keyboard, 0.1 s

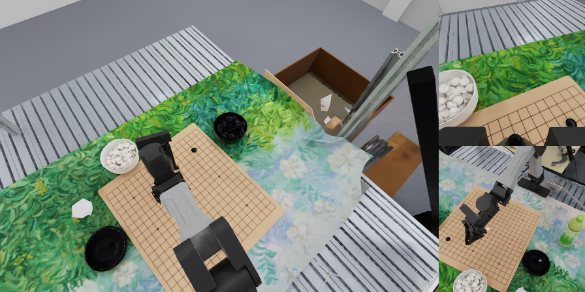R -187 717 347, -30 53 79, 94 2 34, 18. Camera 805, 0 87 49, 100 0 0

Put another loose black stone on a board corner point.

> a10 f2 s11 q3 x2
